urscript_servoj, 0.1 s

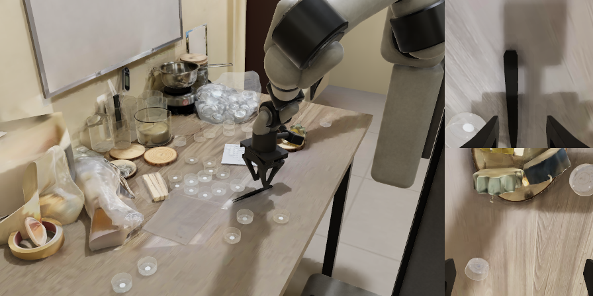R joints -55 73 -75 -142 -6 58 -58, 297 -180 136, -2 1 -100, 100 -1 -2, 89. L joints -63 62 -101 -127 -19 35 -47, 263 154 42, 1 1 -100, -88 47 -1, 33. Camera -43 956 611, 40 -77 -49, -89 -46 0
servoj([-0.9606, 1.2792, -1.3003, -2.4844, -0.0977, 1.0147, -1.0200]) # right
rq_move(2) # right
servoj([-1.0962, 1.0888, -1.7554, -2.2174, -0.3348, 0.6183, -0.8255]) # left
rq_move(162) # left

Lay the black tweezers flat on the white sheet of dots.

servoj([-1.1000, 1.0874, -1.7379, -2.2000, -0.3251, 0.5991, -0.8408]) # left
rq_move(160) # left
